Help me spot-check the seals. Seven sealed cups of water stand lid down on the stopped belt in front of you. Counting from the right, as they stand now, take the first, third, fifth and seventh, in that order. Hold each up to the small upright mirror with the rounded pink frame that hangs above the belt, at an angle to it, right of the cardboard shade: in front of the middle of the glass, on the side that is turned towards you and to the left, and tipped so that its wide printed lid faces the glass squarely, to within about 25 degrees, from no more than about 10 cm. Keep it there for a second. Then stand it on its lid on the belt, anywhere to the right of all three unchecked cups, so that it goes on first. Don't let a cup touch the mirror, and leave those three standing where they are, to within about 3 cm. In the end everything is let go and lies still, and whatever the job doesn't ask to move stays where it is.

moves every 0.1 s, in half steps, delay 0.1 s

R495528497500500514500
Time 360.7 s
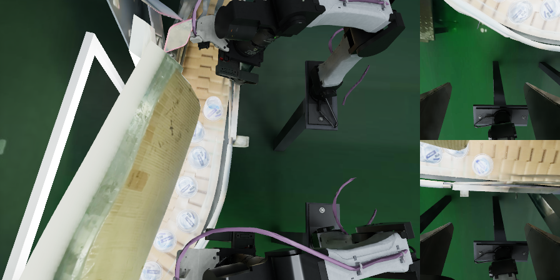C576 R514705343456590502505500600087 L506702232452587503505500600087

R489556494501500528500
R495584497504500544500
R501594496504502556500
R503610495505504564500
R500624498507506564500
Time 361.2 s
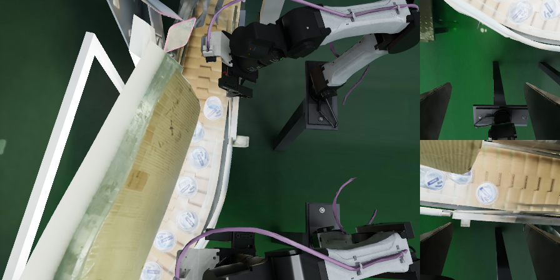C576 R508727340423564499502503600087 L507702232452587503505500600087

R498630502508508559500
R497628507510508557500
R499610508511508549500
R504598511513508538500
R506562513511508518500
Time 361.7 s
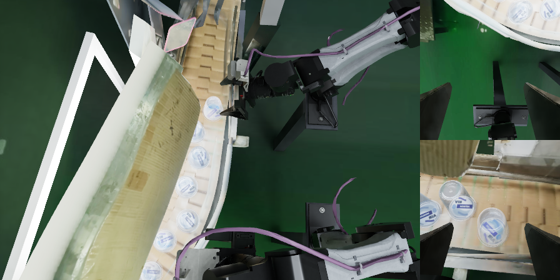C576 R505748337403526500502506600087 L507702232452587503505500600087

R511538514512506500500
R504502510508504501500
R496488503503502506500
R498488502503502506500
R498488502
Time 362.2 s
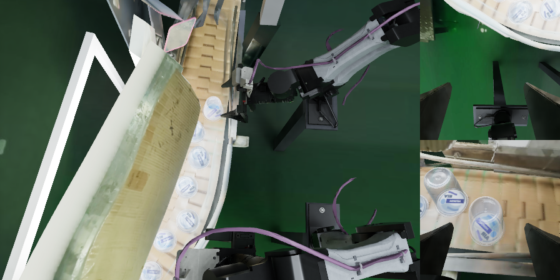C576 R506754339404527504504500600087 L507702232452587503505500600087

R498492502
R498494500
R500494498
R500496498
hold
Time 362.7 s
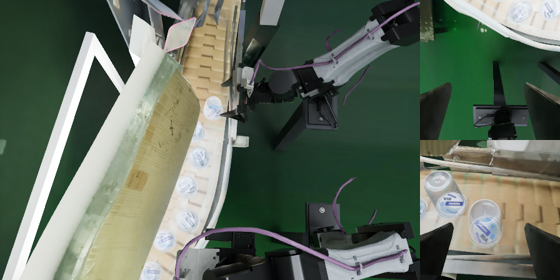C576 R506753339404526504504499600087 L507702232452587503505500600087

hold
R491504497
R483512497498502502500
R475534498
R474556501501502492500
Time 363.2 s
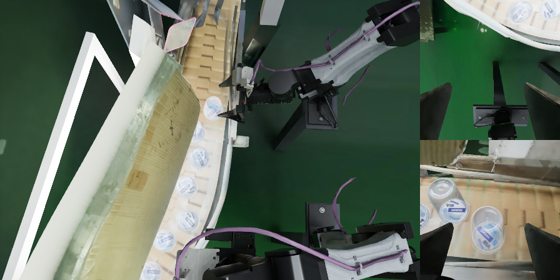C576 R503752338402521504505502600087 L507702232452587503505500600087

R476568504502502487500
R476570504502500489500
R480554503501498494500
R488548500501496492500
R494530499501496494500
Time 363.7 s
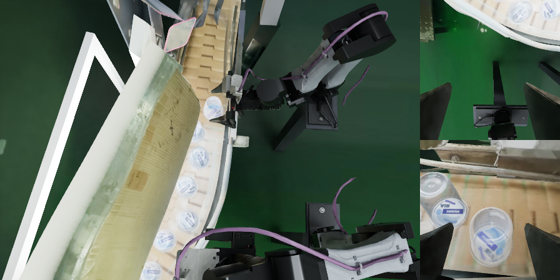C576 R498762337403524505505501600087 L507702232452587503505500600087

R498520500
R496510503
R499510504
R499510504
R499510504
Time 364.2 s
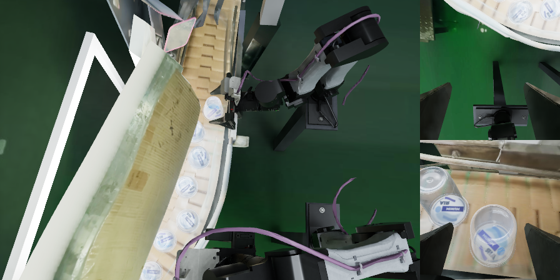C576 R498764337403525504504500600087 L507702232452587503505500600087

R498508502
R498506500
hold
hold
hold
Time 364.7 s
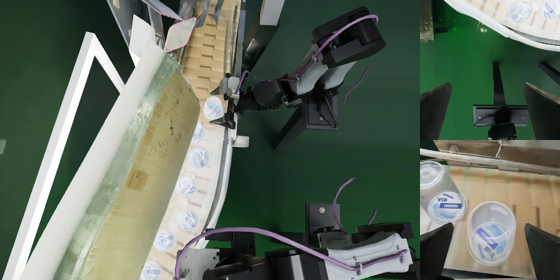C576 R498765337404527503503500600087 L507702232452587503505500600087

hold
hold
R498498500500500500460
R498498500500500500460
R498498500500500500460
R500498498500500500477
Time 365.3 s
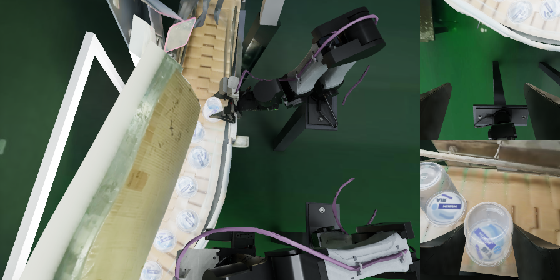C576 R498765338404526504504500600053 L507702232452587503505500600087

R500498498500500500477
R500498498500500500477
R502478498499498504490
R504456497497498509490
R501436504510494512490
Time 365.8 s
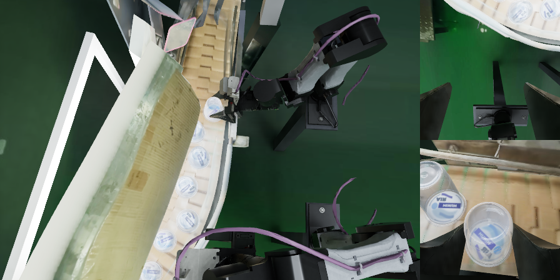C576 R499765338404528503503500600053 L507702232452587503505500600087

R495418509522490519490
R493410519540484521490
R490408526553480523490
R487404529568476527490
R486404527578472529490
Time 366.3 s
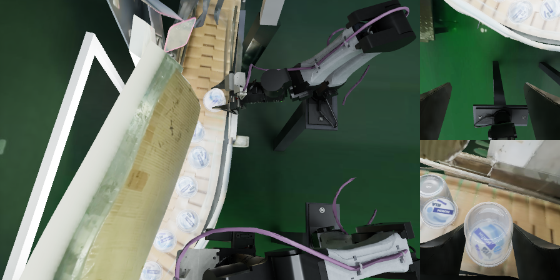C576 R499752343402519500496477597053 L507702232452587503505500600087

R482404525587470531490
R479404522591468533490
R476404516595466534490
R473396511596464538490
R468390506595464542490
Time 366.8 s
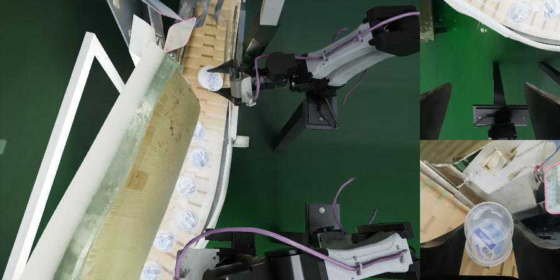C576 R497741350401509490486430570053 L507702232452587503505500600087

R465386500593464545490
R467394496587464542490
R470410493582468536490
R476422488569472533490
R477428486560476530490
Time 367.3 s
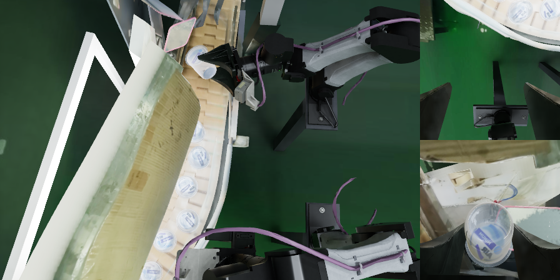C576 R491727353404500472493403523053 L507702232452587503505500600087

R483442487541482523490
R490452490525488518490
R495464493513492514490
R493468497508496511490
R494468499506498509490
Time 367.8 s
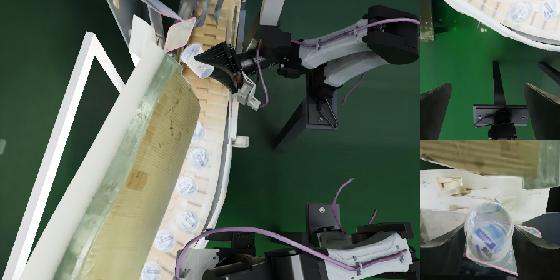C576 R490725352406500465496401511053 L507702232452587503505500600087

R494466501504500510490
R494472501503500508490
R498482502
R500490502
R500494500
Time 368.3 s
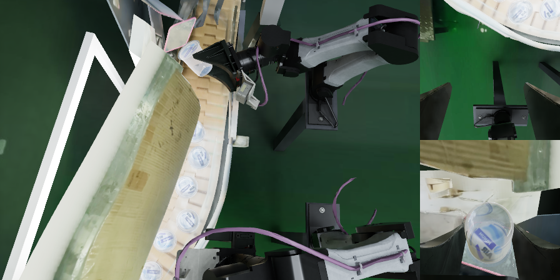C576 R489721352406497465500400509053 L507702232452587503505500600087

R500494500
R500494500
R502496500
hold
hold
hold
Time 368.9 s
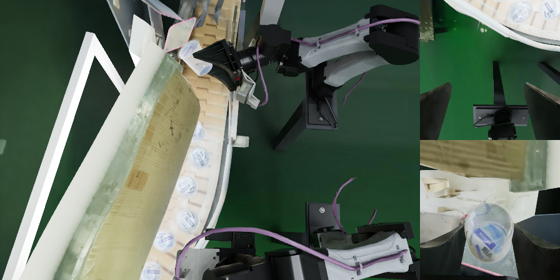C576 R489720352406497465501400508053 L507702232452587503505500600087

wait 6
R504512501486506498490
R507520505473514495490
R513542514451524488490
R519570517433530479490
R521586529419536476490
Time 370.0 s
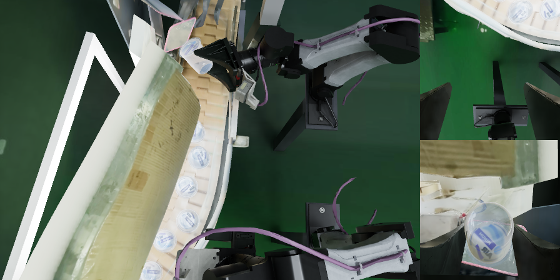C576 R490721353404491475502404528053 L507702232452587503505500600087

R519592537410542475490
R515600548404544474490
R514610554400546473490
R511610561398546473490
R506606560399544477490
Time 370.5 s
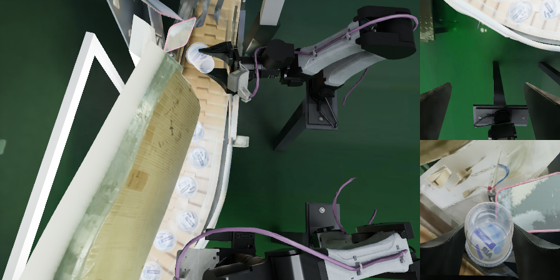C576 R491733360400496502504429570053 L507702232452587503505500600087

R501604561401544479490
R493596564402544483490
R483578566407544490490
R474562559412542497490
R474562547426534497490
